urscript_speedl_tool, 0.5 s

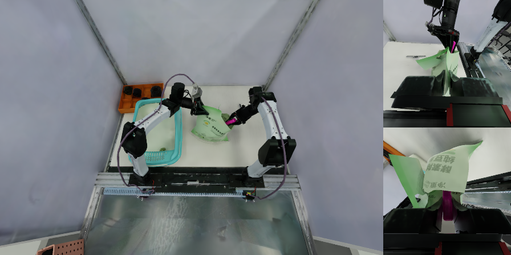R 194 737 443, -50 86 12, 53 41 -75, 20. L 66 691 484, 98 13 -18, -16 -17 -97, 11. Camera 970, -3 87 49, 100 3 0

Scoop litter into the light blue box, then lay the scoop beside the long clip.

speedl(in_tool([-0.009, -0.001, 0.005, -0.09, 0.07, -1.22]), a=5) # right
rq_move(255) # right
speedl(in_tool([0.000, 0.001, -0.001, 0.00, 0.00, 0.00]), a=5) # left
rq_move(254) # left
